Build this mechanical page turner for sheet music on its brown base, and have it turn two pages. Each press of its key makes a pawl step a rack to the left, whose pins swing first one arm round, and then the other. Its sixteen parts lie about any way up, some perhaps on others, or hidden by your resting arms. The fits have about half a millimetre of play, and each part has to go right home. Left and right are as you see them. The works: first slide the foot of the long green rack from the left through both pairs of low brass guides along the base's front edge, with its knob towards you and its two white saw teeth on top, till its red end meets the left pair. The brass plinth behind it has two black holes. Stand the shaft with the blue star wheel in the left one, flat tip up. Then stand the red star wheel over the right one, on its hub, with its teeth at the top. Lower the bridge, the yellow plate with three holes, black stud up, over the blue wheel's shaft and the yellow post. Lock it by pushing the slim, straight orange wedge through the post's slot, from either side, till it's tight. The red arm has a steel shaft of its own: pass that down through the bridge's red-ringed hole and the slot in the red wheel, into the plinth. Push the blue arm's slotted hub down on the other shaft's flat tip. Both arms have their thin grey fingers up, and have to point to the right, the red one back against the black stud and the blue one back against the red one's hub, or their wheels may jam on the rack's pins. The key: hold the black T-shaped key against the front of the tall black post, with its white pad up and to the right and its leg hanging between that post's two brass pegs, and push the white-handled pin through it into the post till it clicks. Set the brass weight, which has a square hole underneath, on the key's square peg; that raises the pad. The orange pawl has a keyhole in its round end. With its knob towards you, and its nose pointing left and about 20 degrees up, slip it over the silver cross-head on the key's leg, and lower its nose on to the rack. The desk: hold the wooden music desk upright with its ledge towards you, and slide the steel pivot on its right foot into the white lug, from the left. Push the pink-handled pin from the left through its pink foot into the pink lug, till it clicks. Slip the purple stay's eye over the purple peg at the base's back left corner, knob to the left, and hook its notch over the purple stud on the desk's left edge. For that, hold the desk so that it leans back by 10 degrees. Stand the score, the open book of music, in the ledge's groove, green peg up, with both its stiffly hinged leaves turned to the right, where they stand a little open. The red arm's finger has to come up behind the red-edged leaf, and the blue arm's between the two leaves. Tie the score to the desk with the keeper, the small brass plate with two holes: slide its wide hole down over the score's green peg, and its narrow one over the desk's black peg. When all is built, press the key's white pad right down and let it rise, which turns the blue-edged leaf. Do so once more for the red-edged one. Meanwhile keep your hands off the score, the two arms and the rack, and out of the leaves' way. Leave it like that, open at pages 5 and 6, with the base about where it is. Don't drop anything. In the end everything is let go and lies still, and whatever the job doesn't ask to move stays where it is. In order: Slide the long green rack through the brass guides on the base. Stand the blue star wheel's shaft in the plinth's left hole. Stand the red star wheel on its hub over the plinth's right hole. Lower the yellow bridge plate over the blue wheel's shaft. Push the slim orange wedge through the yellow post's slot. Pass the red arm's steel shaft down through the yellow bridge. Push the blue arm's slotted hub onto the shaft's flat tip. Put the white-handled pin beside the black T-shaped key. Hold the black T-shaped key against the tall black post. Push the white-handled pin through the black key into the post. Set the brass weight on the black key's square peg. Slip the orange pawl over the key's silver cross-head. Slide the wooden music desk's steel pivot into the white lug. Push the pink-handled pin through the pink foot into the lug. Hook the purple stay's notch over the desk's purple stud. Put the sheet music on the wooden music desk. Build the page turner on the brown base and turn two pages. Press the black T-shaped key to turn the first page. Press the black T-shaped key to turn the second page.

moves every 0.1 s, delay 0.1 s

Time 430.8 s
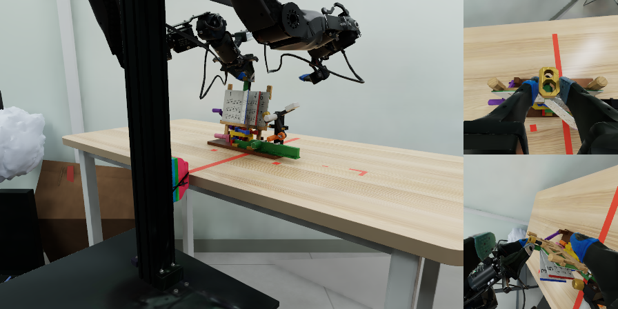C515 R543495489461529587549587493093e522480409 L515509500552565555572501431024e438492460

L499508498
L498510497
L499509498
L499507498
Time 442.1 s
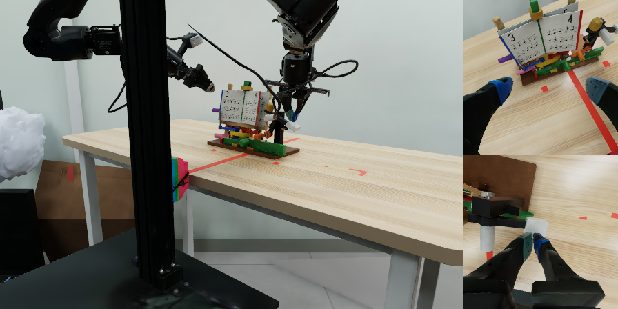C515 R539532455502596528585513449000e531477387 L485513475569553549549515414094e395485444

R505480502
R504480503
R504481504
R501482506
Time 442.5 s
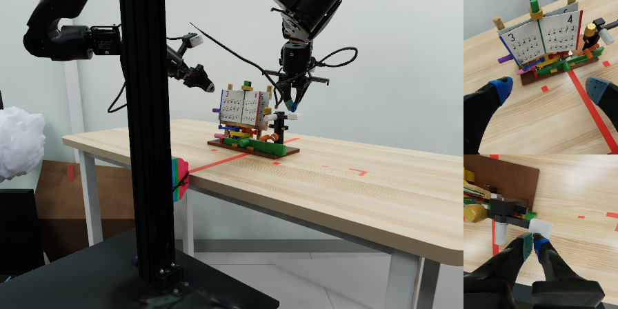C515 R538526456502596528585513449000e532475387 L485513475569553549549515414094e395485444

R499483507
R502482505
R504481502
R506486500
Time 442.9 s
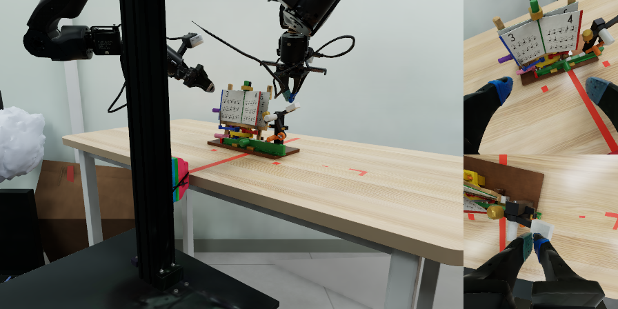C515 R537520458502596528585513449000e533474388 L485513475569553549549515414094e395485444

R507492500
R507496499
R507496499
R507496499
R507496499
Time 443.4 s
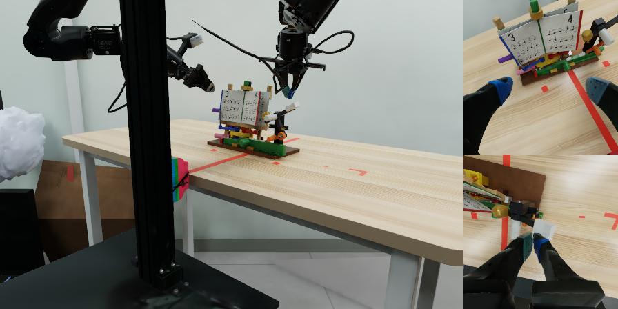C515 R537519458503596528585513449000e534473389 L485513475569553549549515414094e395485444

R505497499
R503498500
hold
hold
